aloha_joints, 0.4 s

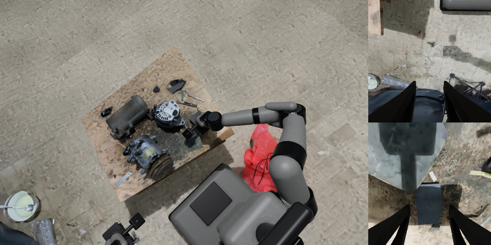R joints -38 54 -63 -111 -18 44 -61, 402 -198 12, 0 0 -100, 100 1 0, 51. L joints -74 100 -91 -124 -4 14 -56, 259 361 159, 1 0 -100, -100 -1 -1, 37. Camera 196 99 1160, 23 -21 -95, -68 -73 0
[-1.290, 1.737, -1.580, -2.162, -0.061, 0.247, -0.983, 0.41, -0.669, 0.950, -1.095, -1.929, -0.319, 0.772, -1.059, 0.57]

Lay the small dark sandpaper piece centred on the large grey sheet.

[-1.290, 1.737, -1.580, -2.162, -0.061, 0.247, -0.983, 0.42, -0.664, 0.948, -1.094, -1.926, -0.325, 0.766, -1.055, 0.42]
